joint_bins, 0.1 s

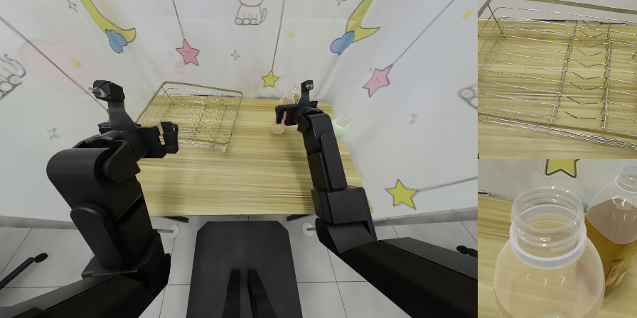R joints -16 8 8 -98 -10 0 46, 656 -178 148, 91 15 -38, 16 -99 1, 99. L joints 2 -9 2 144 7 6 -84, 451 228 255, 88 0 -47, 0 -100 0, 90. Torso joints 80. Base. Camera 217 26 508, 50 0 -87, -1 -100 0

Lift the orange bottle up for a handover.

127 128 128 131 128 128 127 253 128 128 128 128 128 128 128 229 128 128 128 128
